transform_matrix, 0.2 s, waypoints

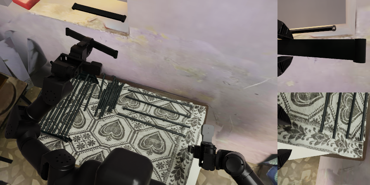R 318 -266 190, 32 8 -94, 17 -98 -2, 48. L 576 356 462, 91 3 -42, -42 8 -90, 35. Camera 12 -63 1303, 42 13 -90, 30 -95 0
right matrix: 0.931 0.171 0.323 0.318 0.155 -0.985 0.077 -0.266 0.331 -0.022 -0.943 0.190; gripper: 0.048
left matrix: -0.008 -0.417 0.909 0.576 -0.996 0.083 0.029 0.356 -0.087 -0.905 -0.416 0.462; gripper: 0.035

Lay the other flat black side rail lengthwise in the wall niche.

right matrix: 0.931 0.145 0.334 0.316 0.136 -0.989 0.052 -0.280 0.338 -0.003 -0.941 0.187; gripper: 0.049
left matrix: 0.142 -0.474 0.869 0.656 -0.985 0.020 0.172 0.413 -0.099 -0.880 -0.464 0.511; gripper: 0.000
